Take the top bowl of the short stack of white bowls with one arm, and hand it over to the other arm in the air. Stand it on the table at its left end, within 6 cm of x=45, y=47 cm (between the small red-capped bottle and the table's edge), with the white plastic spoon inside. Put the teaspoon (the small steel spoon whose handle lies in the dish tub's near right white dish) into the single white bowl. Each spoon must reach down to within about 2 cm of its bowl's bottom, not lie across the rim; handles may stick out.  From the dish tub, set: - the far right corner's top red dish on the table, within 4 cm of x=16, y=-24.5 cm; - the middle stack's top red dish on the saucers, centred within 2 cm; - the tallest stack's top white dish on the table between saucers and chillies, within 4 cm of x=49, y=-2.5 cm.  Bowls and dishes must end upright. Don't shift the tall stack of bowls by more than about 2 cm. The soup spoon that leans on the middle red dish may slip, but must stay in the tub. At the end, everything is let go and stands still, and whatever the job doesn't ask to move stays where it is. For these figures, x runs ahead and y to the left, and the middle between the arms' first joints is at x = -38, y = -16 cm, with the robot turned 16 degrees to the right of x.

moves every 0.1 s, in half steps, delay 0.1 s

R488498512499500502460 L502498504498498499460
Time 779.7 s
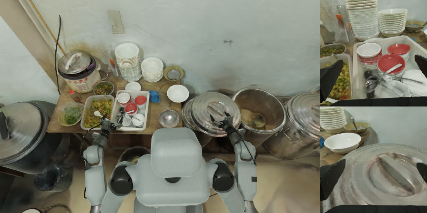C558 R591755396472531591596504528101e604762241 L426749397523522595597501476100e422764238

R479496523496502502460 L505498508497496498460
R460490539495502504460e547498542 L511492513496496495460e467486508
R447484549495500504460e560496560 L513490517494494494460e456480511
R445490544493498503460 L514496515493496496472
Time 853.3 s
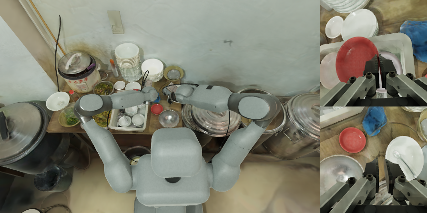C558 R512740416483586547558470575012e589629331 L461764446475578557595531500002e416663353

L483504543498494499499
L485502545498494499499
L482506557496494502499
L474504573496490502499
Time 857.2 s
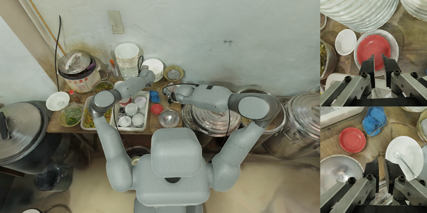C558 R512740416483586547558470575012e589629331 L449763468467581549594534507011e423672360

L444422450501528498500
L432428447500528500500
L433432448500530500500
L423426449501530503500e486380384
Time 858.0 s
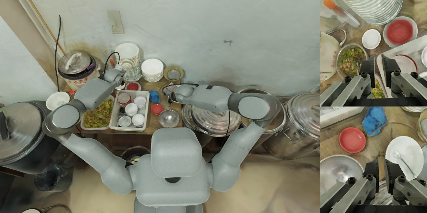C558 R512740416483586547558470575012e589629331 L425734449490581558588534468011e403644322

L431438456500522500500e479482415
L446450470502516501500
L460464481503510499500
L482482491e510484483
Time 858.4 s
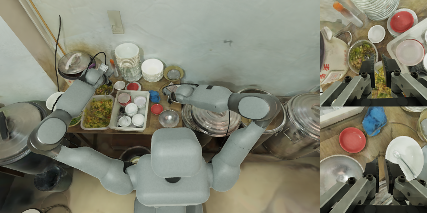C558 R512740416483586547558470575012e589629331 L414724441499581559582534454011e398641307

L491490499e516482496
L496496500
L497498501
hold
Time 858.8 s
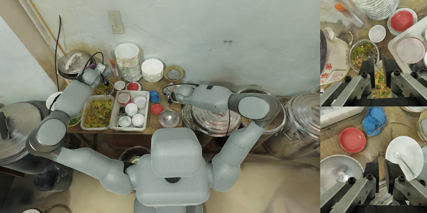C558 R512740416483586547558470575012e589629331 L412723440500581559582534453011e399639305

hold
hold
hold
hold
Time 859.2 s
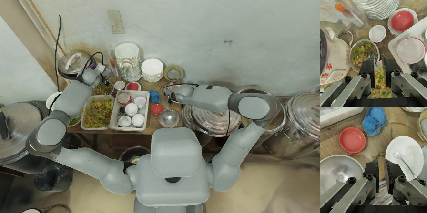C558 R512740416483586547558470575012e589629331 L412722440500581559582534454011e399639305

hold
hold
hold
hold
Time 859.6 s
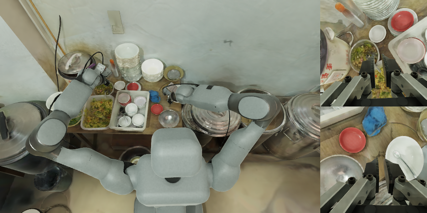C558 R512740416483586547558470575012e589629331 L412722440500581559582534454011e399639305

hold
hold
hold
hold
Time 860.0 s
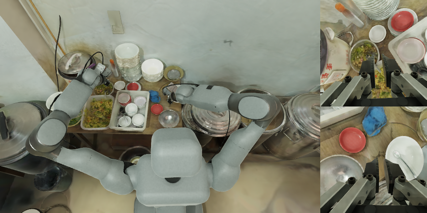C558 R512740416483586547558470575012e589629331 L412722440500580559582534454011e399639305

done
